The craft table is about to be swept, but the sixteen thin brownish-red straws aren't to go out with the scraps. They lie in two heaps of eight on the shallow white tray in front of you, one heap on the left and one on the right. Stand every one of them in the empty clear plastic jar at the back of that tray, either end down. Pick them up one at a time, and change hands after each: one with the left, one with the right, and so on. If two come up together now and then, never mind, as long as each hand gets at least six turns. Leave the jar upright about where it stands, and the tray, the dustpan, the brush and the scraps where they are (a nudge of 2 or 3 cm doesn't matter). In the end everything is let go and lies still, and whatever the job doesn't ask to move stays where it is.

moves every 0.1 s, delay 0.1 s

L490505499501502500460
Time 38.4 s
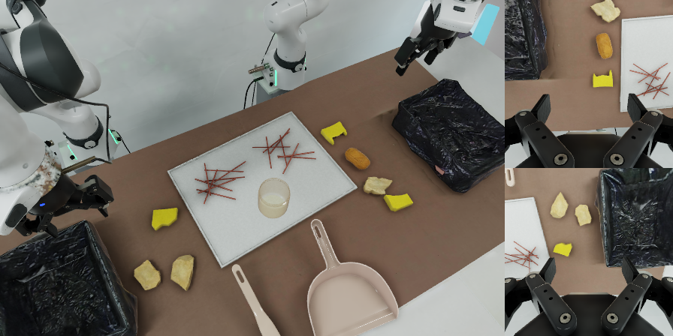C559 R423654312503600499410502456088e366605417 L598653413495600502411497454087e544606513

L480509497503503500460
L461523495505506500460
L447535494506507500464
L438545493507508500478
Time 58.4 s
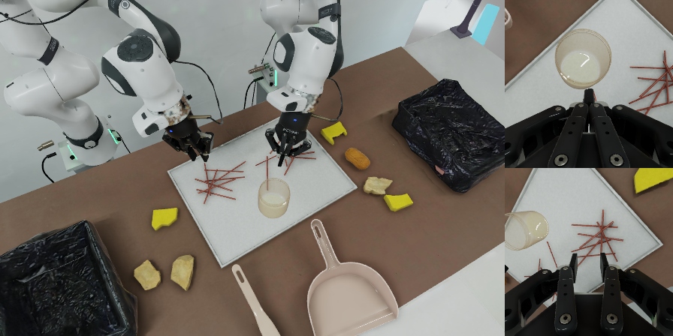C559 R466698378523597490405524521033e357606450 L520705377475587457405488530000e536606513

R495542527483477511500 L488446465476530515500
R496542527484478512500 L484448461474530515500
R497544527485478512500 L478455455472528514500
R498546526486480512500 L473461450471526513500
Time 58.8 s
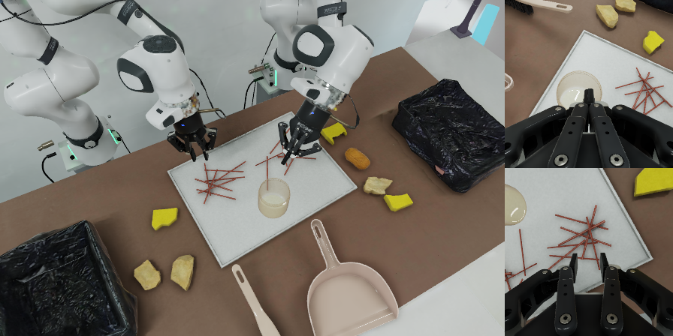C559 R464712387515596477401514497033e357606453 L520691369451571449420487559000e539606512

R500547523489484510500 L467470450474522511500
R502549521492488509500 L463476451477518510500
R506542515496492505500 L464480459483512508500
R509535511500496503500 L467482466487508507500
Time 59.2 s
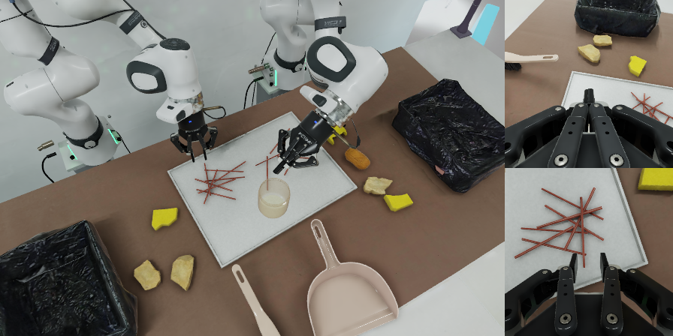C559 R461727395508593465402500478033e361607455 L513687357433553448437496577000e540608501

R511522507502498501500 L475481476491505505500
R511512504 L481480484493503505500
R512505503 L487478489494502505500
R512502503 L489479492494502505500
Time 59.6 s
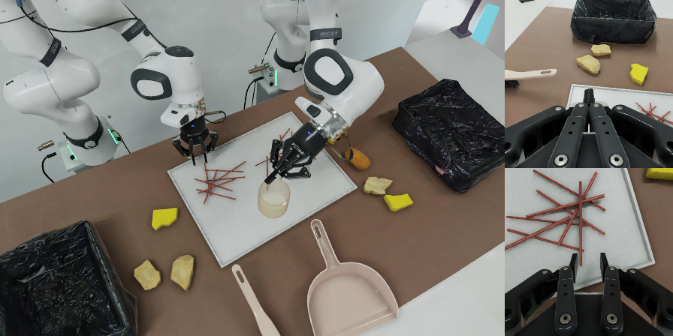C559 R460732396507593465403499477033e364607453 L509687353431550448439498579000e539610496

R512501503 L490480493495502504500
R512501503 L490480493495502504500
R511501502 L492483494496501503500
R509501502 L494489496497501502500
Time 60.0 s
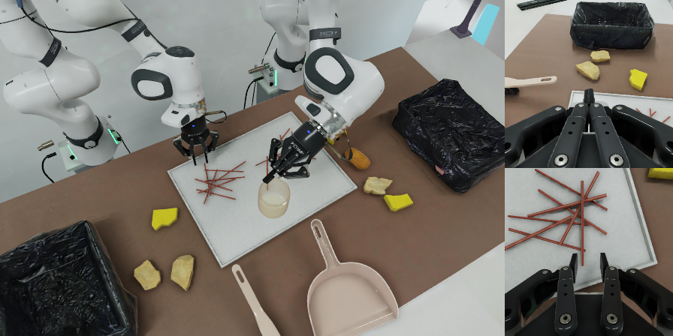C559 R461732396508593465403499476033e365607453 L508684352429547447440499580000e539610496

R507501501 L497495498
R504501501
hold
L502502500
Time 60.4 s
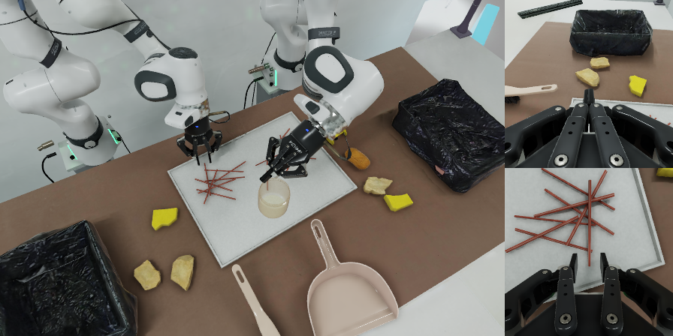C559 R464733397508594467403500476033e367606451 L506682351428545447441500580000e539610496

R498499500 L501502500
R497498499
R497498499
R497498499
